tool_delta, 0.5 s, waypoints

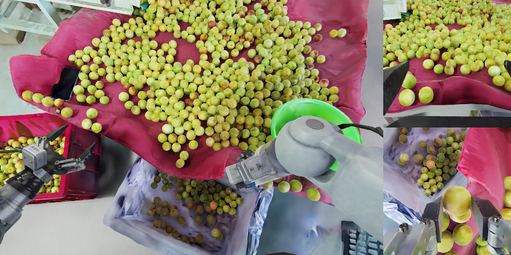R 126 647 91, -20 98 -1, -36 -6 93, 31. L -307 562 191, 46 30 83, 88 -2 -48, 101. Camera 1091, -1 94 34, 100 1 0

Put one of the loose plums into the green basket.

R434520445501500500495
